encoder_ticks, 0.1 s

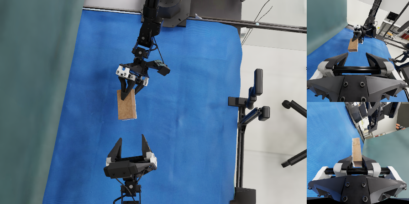R joints -11 13 53 2 -51 -70, 94 -29 110, 20 94 -26, 42 15 89, 20. L joints 9 -26 71 0 -35 -15, 49 135 176, 15 -95 -28, -95 -22 24, 68. Camera -36 287 1166, 3 -28 -96, -99 -12 0
1919,2192,2647,2074,1472,1251,20,2148,1755,2851,2047,1653,1878,68

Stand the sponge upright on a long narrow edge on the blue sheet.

1864,2231,2615,2088,1463,1433,0,2150,1718,2863,2061,1681,1867,69
